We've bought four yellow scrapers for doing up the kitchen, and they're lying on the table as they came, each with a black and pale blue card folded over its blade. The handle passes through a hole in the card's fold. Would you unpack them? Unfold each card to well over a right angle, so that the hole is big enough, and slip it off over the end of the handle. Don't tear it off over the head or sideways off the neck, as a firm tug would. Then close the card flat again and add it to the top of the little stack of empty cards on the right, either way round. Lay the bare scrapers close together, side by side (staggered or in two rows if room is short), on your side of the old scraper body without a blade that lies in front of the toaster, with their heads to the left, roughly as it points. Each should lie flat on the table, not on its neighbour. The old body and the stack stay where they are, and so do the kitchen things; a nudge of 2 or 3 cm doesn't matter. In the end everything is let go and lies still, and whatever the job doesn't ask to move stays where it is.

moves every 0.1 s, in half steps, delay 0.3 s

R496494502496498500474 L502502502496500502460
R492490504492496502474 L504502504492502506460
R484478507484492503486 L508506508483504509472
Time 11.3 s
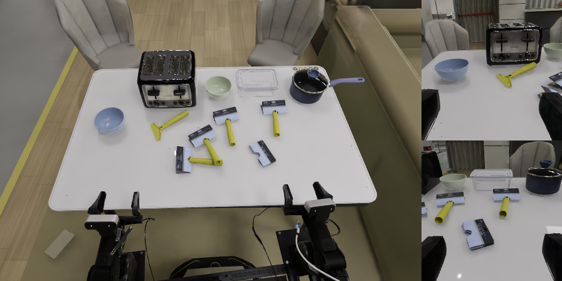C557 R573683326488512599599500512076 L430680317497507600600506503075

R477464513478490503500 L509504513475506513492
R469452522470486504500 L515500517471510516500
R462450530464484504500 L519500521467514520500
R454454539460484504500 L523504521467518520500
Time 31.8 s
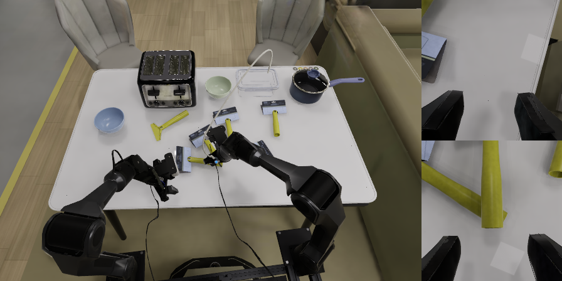C557 R510703360487594531590498543056 L467708336544589511531497405040

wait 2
R496508506500500502494
R491518512502500504494
R489534519
R489544525
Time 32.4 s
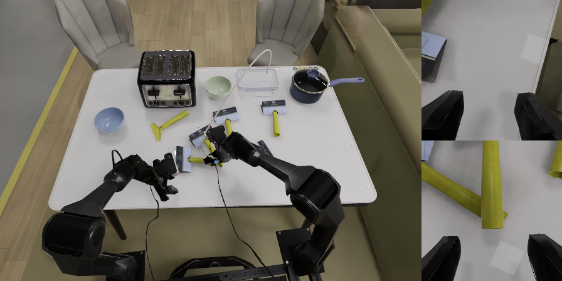C557 R509704361488594531590498543052 L467708336544589511531497405040

R492550528
R496544528
R497532524
R497524520
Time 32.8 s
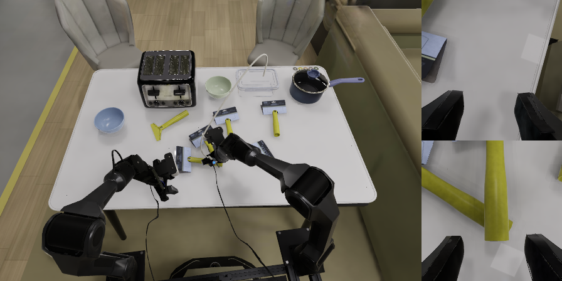C557 R508710363487594531590499543050 L467708336544589511531497405040

R495516520504502504500
R495512520504502504500
R497504516504502504500
R499502516504502504500
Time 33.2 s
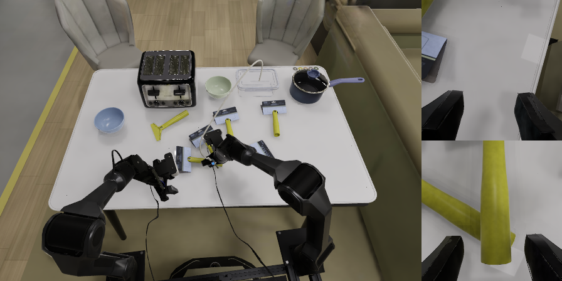C557 R507716365487594530590499543050 L467708336544589511531497405040

R499502514504502504500
R499500514504502504500
R499496512
R500496504502500502500
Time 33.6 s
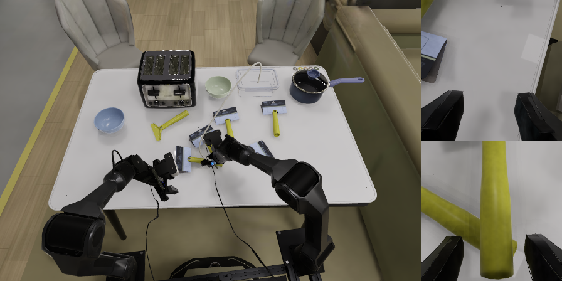C557 R507718366487594531590499543050 L467708336544589511531497405040

R502498500
R502500498500500500500
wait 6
R500498498500500502460
R500498498500500502460
R500496500500500502464
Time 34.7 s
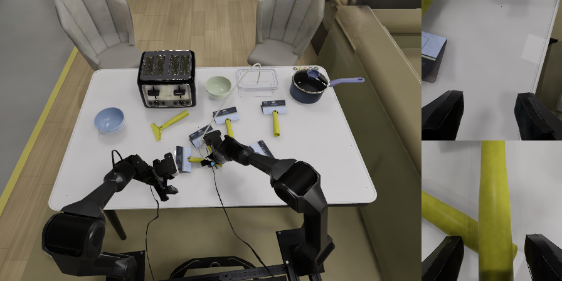C557 R507719366487594530590498543043 L467708336544589511531497405040

R500498500500500502474
R500498500500500502474
R500498500500500502474
hold
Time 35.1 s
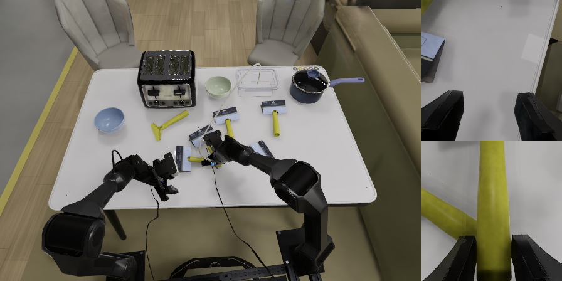C557 R507719366487594530590498543027 L467708336544589511531497405040

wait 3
R500480500
R502460498
R502434498
R500412500
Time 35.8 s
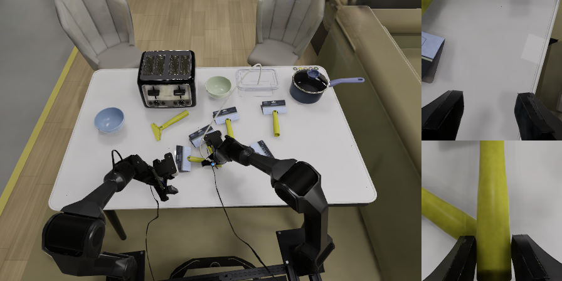C557 R507719366487594530590499543027 L467708336544589511531497405040

R496430504
R500440498506490504490
R506448492508478508490
R513462485511468513490
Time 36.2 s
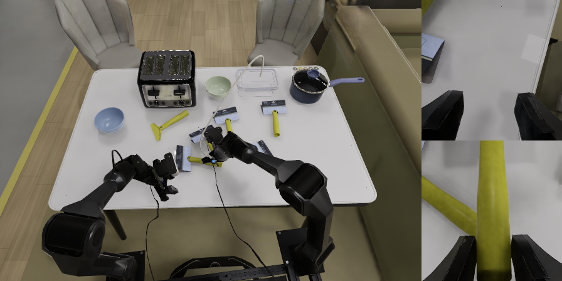C557 R507709365487595530590499543027 L467708336544589511531497405040

R513478485515464515490
R513492485517462517490
R511498487519460517490
R511498487515460519490
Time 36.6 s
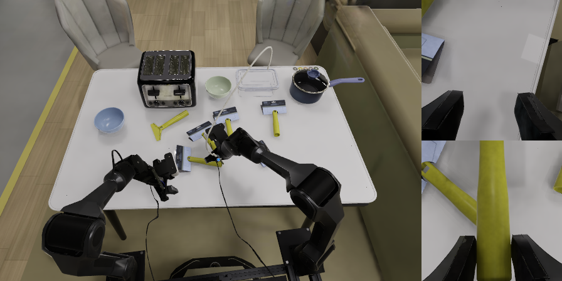C557 R510703362478593531583502555027 L467708336544589511531497405040

R509496484513460517490
R509496479507458514490
R512498473503456514490
R512498471499456514490
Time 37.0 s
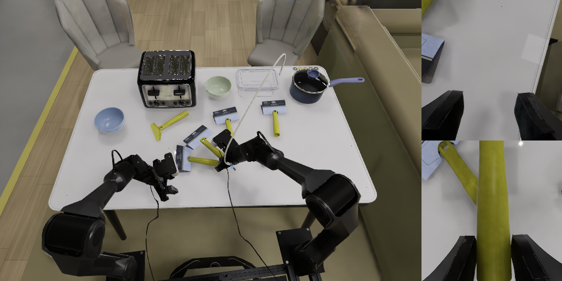C557 R514704358463588529567504574027 L467708336544589511531497405040

R510498467497456514490
R508498462495456514490
R506498460495454516490
R506500458493454516490
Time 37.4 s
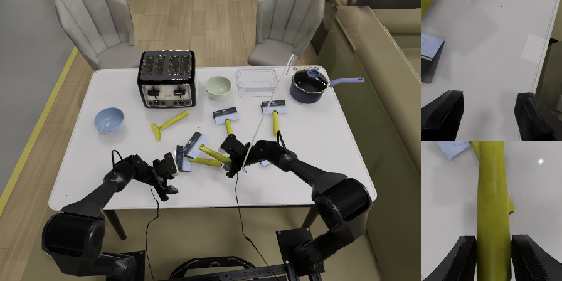C557 R517703354452585520546505589027 L467708336544589511531497405040

R507500454491454516490
R509518452487454511490
R509536446484452505490
R509552448484456499490
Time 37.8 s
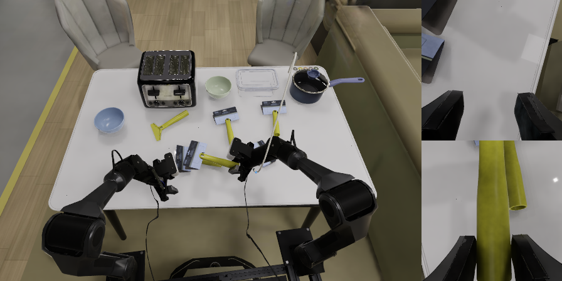C557 R522702350444582508519503598027 L467708336544589511531497405040

R509558448484460495490
R507560454484466495490 L506516496500502500500
R506562458484472495490 L512532495498504500500
R500560462484482499490 L520550495498508500500
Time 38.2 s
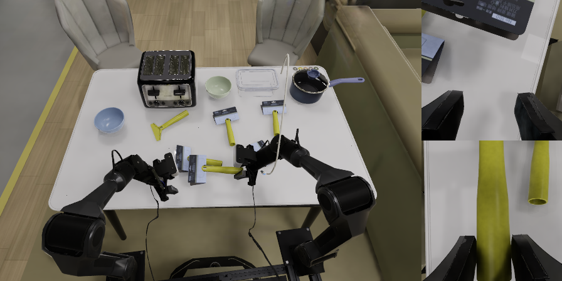C557 R526709345447585497497502600027 L467708336544589511531497405040

R494556468484488503490 L524562493498508500500
R490542473484494505490 L520552493498506500500
R485538475482498507490 L518542493498506500500
R485536475482500507490 L516536493
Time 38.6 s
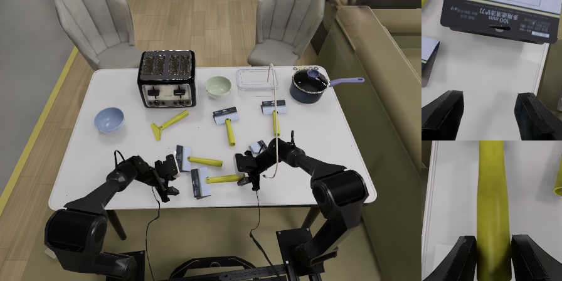C557 R528717343452587492486501599027 L469713336544589510527497404040

R486534473482502507490 L514534493498506502500
R486530471482502507490 L510532493
R484528471482500507490 L511528491
R484522471481500509490 L509522490
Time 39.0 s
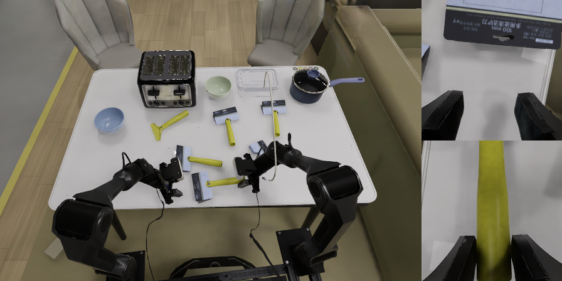C557 R528721344452587492485501599027 L471718336545589510525498403040

R484516471481500509490 L505518488
R484510471481500509490 L503514488
R485506477484500507490 L501510490
R489502481486500505490 L500508494498500500500
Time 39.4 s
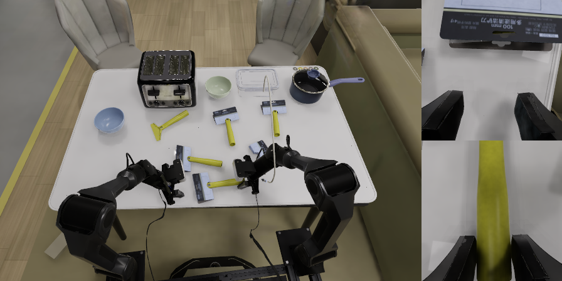C557 R528723344452587492485501599027 L472720337544589510524499403040

R491500485488500503490 L500508498
R491500487490500503490 L498508500
R489500485488500505490 L498506498
R487498483488500505490 L500506498
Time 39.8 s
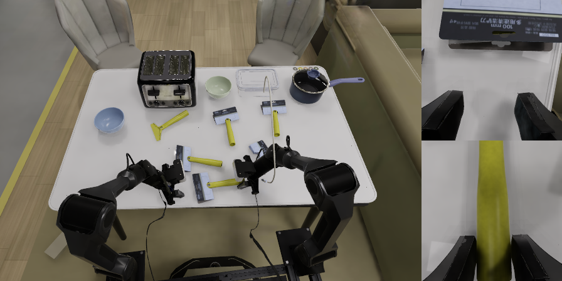C557 R528724344452587493485500599027 L472720337545589510524499403040

R485498481486500507490 L500504498
R485498481486502507490 L500504498
R485498481486500507490 L500504498
R485498481486502507490 L500504498
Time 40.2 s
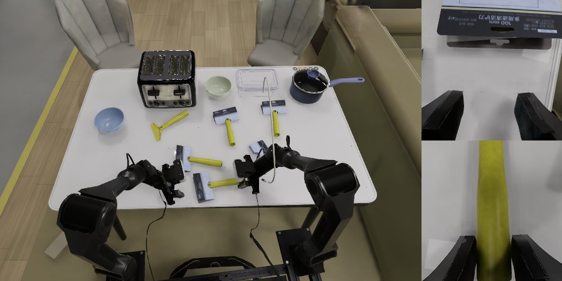C557 R529724345453588494485498599027 L472720337544589509524498403040

R485498481484502507490 L500504498
R485498481484502507490 L500504498
R485500479484500507490
R485500479486500507490
R485500479486500507490
R485500479484500507490
R485500479484500507490
R485500479484500507490 L516502503
R485500479484502507490 L532504508
R485500479484502507490 L551504515502498500500
R485500479484500507490 L565504522
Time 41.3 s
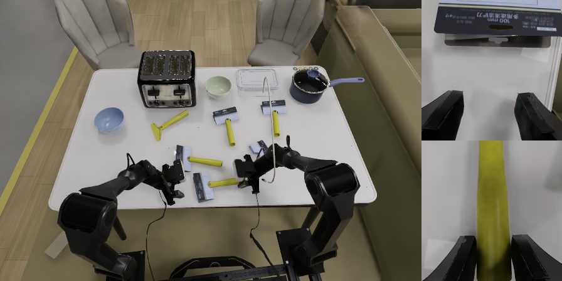C557 R529724345453588495485498599027 L472721337544589509524498403040

R485500479484500507490 L567498522506498498500
R485498479484500507490 L563494522506498498500
R485498479484500507490 L561482516504500494500
R485500479484500507490 L561474512504502492500
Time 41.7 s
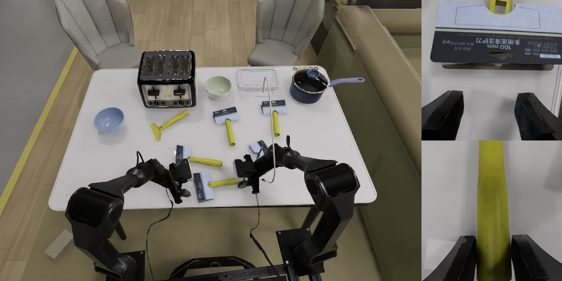C557 R529724345453588495485498599027 L481722339544589508523498403040

R485500479484500507490 L564466510505508488500
R485500479484500507490 L570462506505512486500
R483498479484500507490 L568466504505514484500
R483500479484500507490 L560472501505514484500
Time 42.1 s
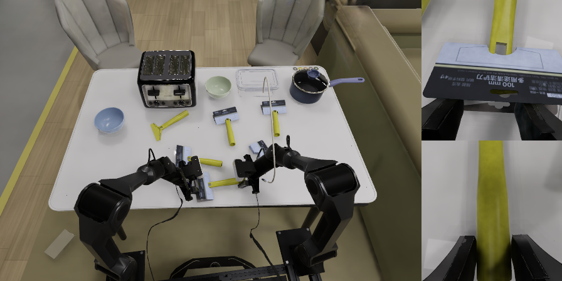C557 R529724345453588495485498599027 L490720341547588509522498402040

R483500477484500507490 L546480501505512488500
R483500477484500507490 L536482500505510490500
R483486475477500509490 L526484500504506492500
R484474471469500510490 L520484499504504492500
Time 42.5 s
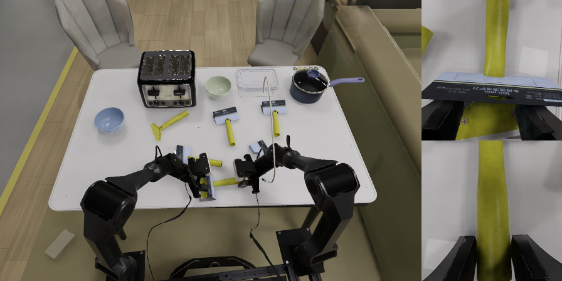C557 R529724345453588495485498599027 L499717342554584507516498401040

R484476471469500510490 L516482499502504492500
R486484471473500508490 L516482499502504494500
R488492473480500507490 L526482502504502494500
R486496473482500507490 L538480506504498494500
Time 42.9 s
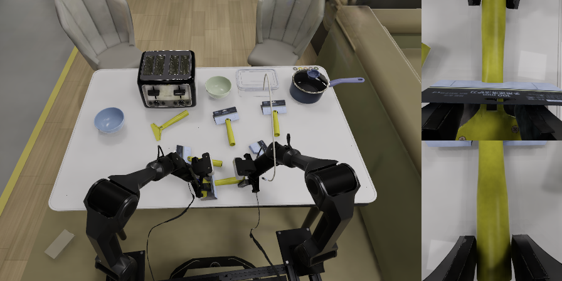C557 R528721345452587491486502599027 L501717342556583506514498401040

R489498479488498505490 L551478511506498492500
R491498485494498506490 L563476514506498492500
R485498483492498506490 L570472510507500490500
R477496475488498507490 L574468508507500488500
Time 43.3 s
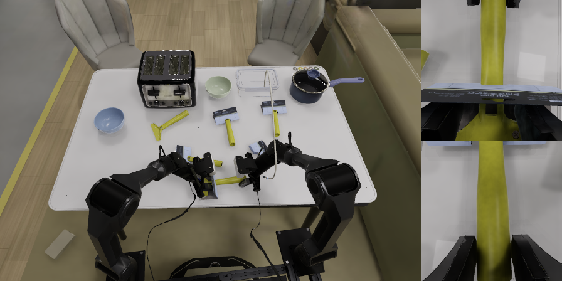C557 R530721346453588491486503599027 L503718343556582506514497401040

R470496468483498511490 L570464502507502488500
R462494464481498513490 L568460498507502488500
R456490461479498515490 L560456495507502488500
R452490459479496515490 L554456493507504488500
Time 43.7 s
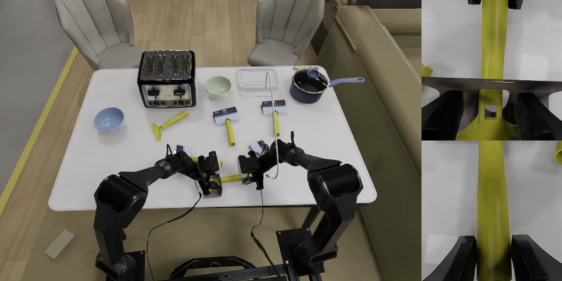C557 R534722349456590497487497599027 L508720346556582508516498401040

R452490459477496515490 L527462490506504492500
R462490464479498513490 L489476489
R464490464479498513490 L465486486504502502500
R466490468479500513490 L453492485504504504500
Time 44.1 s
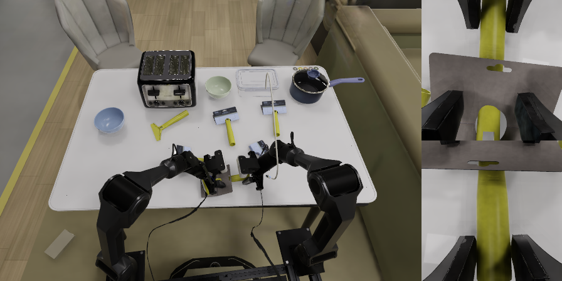C557 R533722348456590496486497599027 L513717346558581508515499401040

R472492472481500511490 L453496487
R475492475481500511490 L460500492504502504500
R477494475481500511490 L472502494
R477494477481500509490 L480500497504500502500
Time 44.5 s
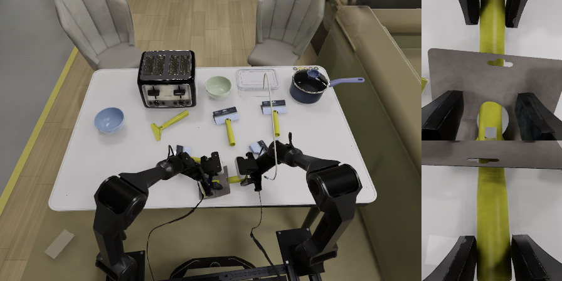C557 R531722346455589494485499599027 L507718344557582507515498401040

R479494477483502509490 L484500499
R479496477483502509490 L490500499
R479496475483500509490 L492504500504500502500
R479496475483500509490 L494508500
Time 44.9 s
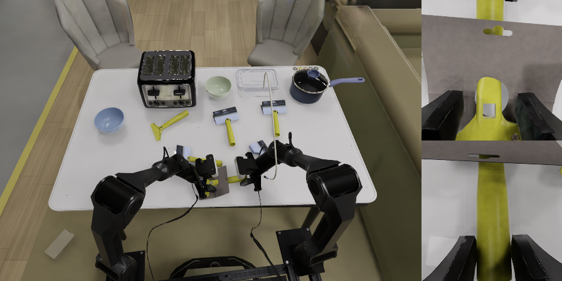C557 R530721346454589494485499599027 L503721343555583506513498401040

R479498475483500509490 L494506500
R479496475483500509490 L494504500
R479496475483502509490 L494502498
R481496475483502509490 L496504500
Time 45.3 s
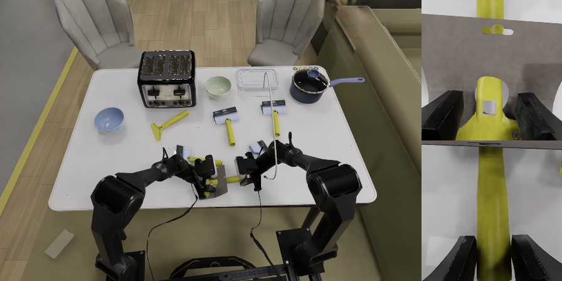C557 R530721346454589494485499599027 L503721343555583506514498401040

R481496475481502509490 L496506502500500502500
R481496475481500509490 L496506502500500502460
R481496475481500509490 L496506502500500502460
R481496475483500509490 L494504500502500504474
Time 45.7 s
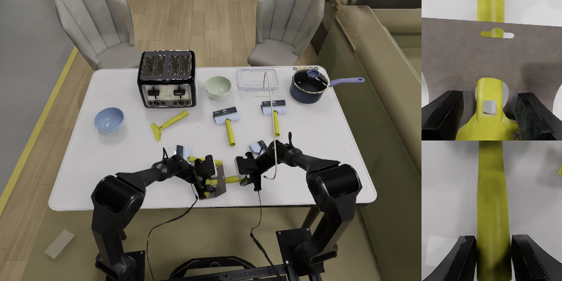C557 R530721346454589494485499599027 L503721343555583507514499401033

R481496475483500509490 L494504500500500504478
R481496475483500509490 L494504500500500502478
R481496475483500509490 L494504500500500502478
R481496475483500509490 L494504500
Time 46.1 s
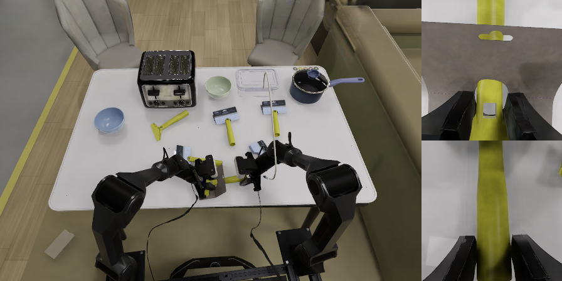C557 R530721346454589494485499599027 L503722343555583506513499401023

R483496475483500509490 L494504500
R483496477483500509490 L494504500
R485494479486500507490 L496502502
R487494479488498507490 L496502502
R487494479488498505490 L496502502
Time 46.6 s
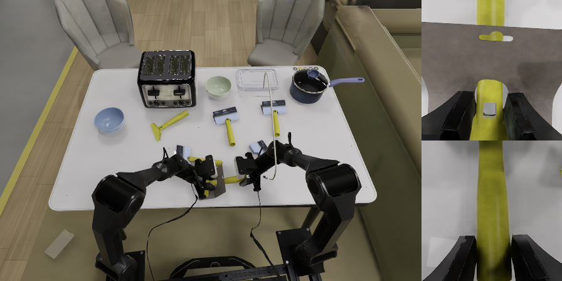C557 R530722346453588493485500599027 L503722343555583506513498401023

R487494479488498505490 L496502502
R487494479488500505490 L496502502
R487494479488498505490 L496502502
R487494481488498505490 L498502502
R487494481488498505490 L496502502
R489494479488498505490
R489492481488500505490
R489492479488498505490
R487494479488498505490 L498500500502500502518
R487494479488498505490 L498500500502500502518
R487492479490498505490 L498500500502500502515
R491494485494498504490
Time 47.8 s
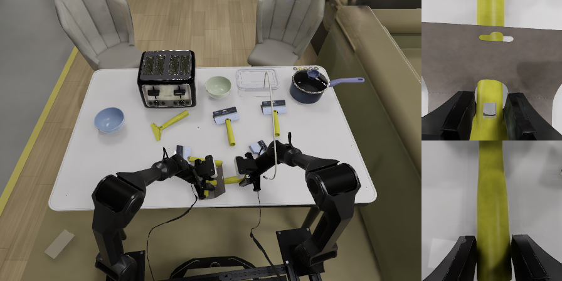C557 R530722346453588492486501599027 L503722343555583505513498401025

R493496488494498504490
R493496488494498504490
R493496488494496504490
R493496488494496504490
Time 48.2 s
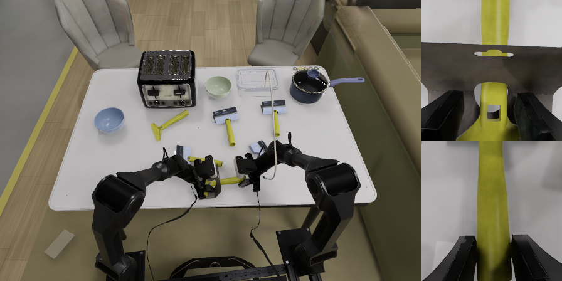C557 R529722345452587491487503599027 L502722343554584506513499401040

R493496486494496504490
R491488485492496504490 L496490496
R491482485492496504490 L494480494498500498500
R491472487492496504490 L490472493
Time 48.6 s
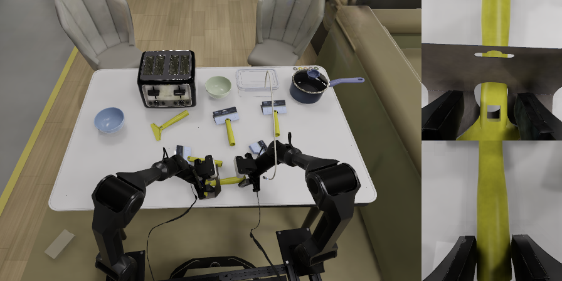C557 R529721345452587491487503599027 L502722343554584506514499401040

R495466490494496502490 L486464493
R496466492 L484462493498502496500
R500468494 L482464493
R504474494 L482470495
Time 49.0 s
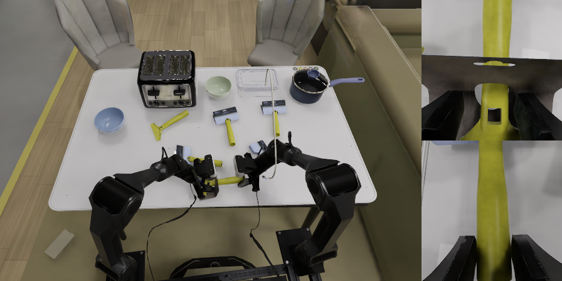C557 R527718344450586488487506599027 L501718342554584507514499401040

R506478496 L482476497
R508484496 L484482499498502498500
R510488499 L486486499
R512492501 L502498504500502496500
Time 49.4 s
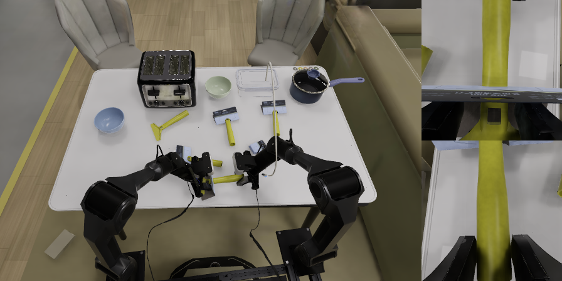C557 R526714344449585487487507599027 L500714342556583507514498401040

R512496501 L518508507
R516502505504498496490 L534512508502502492500
R520504509508498494490 L549510511503502490500
R514502509508498496490 L553504513505502490500
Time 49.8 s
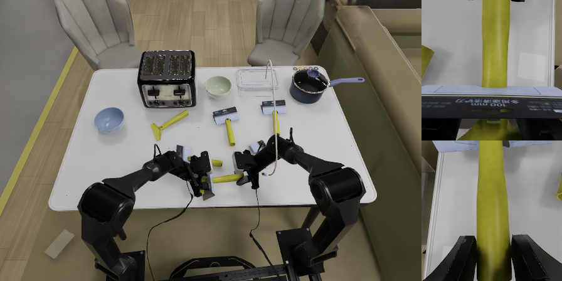C557 R526713343450586487486507599027 L500713341557582506514498401040

R506498504 L557496511503502490500
L554488507503502490500
R494496496 L550482505503502488500
R490494493 L544480501503504490500
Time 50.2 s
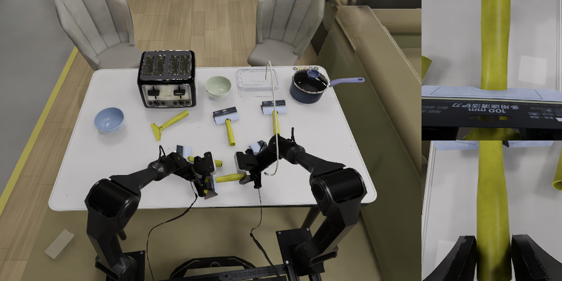C557 R530714345453588490486504599027 L504716343558581507515498401040

R488494491 L540478500503504490500
R486494491 L538476500503504490500
R484494491 L536476500503504490500
R484494491 L522480497500504494500
